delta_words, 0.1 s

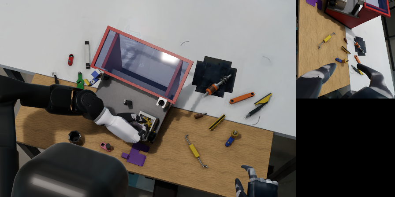R 247 1096 274, -28 60 75, 27 -70 66, 36, tips 2 87 169, 1 142 182, -12 97 120, -32 101 120, -51 103 119. L -5 1207 462, 76 37 54, 40 38 -83, 5, tips -13 114 154, -13 149 159, 5 116 106, 20 117 104, 41 119 105. Camera 1315, 0 91 41, 100 0 0

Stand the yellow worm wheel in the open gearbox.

R right 0 tipaway 0 open 4i500500500 L right 0 tipaway 0 close 5t500500500i500500500
